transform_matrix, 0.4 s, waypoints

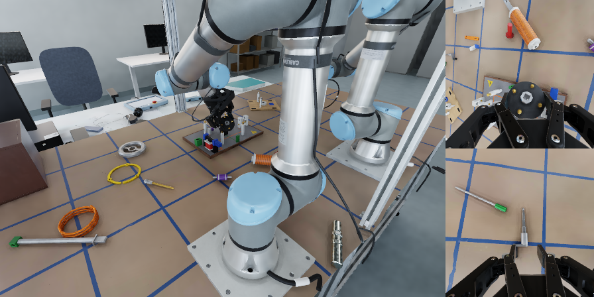R 377 -479 80, -7 -27 -96, -99 -9 10, 45. L 433 90 151, -8 -43 -90, -16 89 -42, 70. Camera -235 641 579, 66 -52 -54, -63 -78 -1
right matrix: 0.111 -0.991 -0.070 0.377 -0.959 -0.088 -0.271 -0.479 0.262 0.098 -0.960 0.080; gripper: 0.045
left matrix: -0.984 -0.160 -0.078 0.433 -0.111 0.894 -0.433 0.090 0.139 -0.418 -0.898 0.151; gripper: 0.070

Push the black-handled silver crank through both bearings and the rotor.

right matrix: 0.111 -0.991 -0.071 0.377 -0.959 -0.088 -0.271 -0.479 0.262 0.098 -0.960 0.080; gripper: 0.044
left matrix: -0.867 0.499 -0.006 0.515 0.422 0.726 -0.543 -0.005 -0.266 -0.473 -0.840 0.151; gripper: 0.030
